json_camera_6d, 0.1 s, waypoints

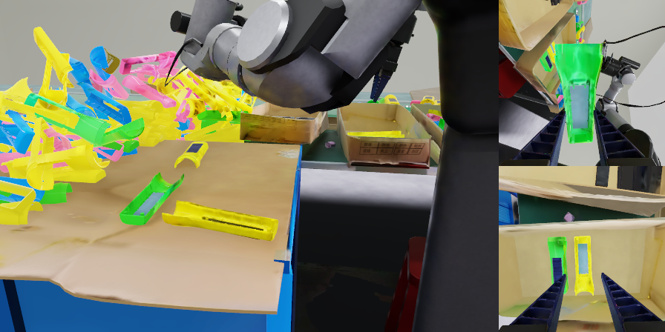R 363 -202 1131, -28 89 35, 15 -32 94, 55. L 134 -224 832, 70 -2 71, 1 -100 -5, 42. Camera 261, 0 -95 -32
{"right": {"position": [0.363, -0.202, 1.131], "rotation": [-0.948, -0.316, 0.043, 0.148, -0.317, 0.937], "gripper": 0.055}, "left": {"position": [0.134, -0.224, 0.832], "rotation": [-0.715, -0.042, 0.698, 0.014, -0.999, -0.045], "gripper": 0.042}}

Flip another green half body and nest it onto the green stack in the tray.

{"right": {"position": [0.363, -0.202, 1.132], "rotation": [-0.947, -0.319, 0.043, 0.149, -0.314, 0.937], "gripper": 0.056}, "left": {"position": [0.083, -0.236, 0.800], "rotation": [-0.818, -0.137, 0.559, -0.034, -0.958, -0.285], "gripper": 0.025}}
